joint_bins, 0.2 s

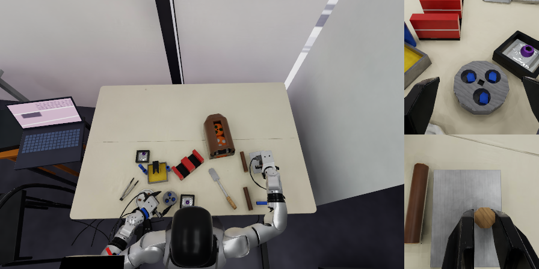R joints -35 -67 15 17 49 48 15, 360 -327 73, 71 1 -71, 16 -98 14, 16. L joints 39 65 4 -32 -38 -3 -27, 176 151 58, 59 -66 -47, -75 -67 0, 79. Camera 29 -30 1069, 43 1 -90, 0 -100 0

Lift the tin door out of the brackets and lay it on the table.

102 139 142 167 121 137 139 0 128 128 128 128 128 128 128 255
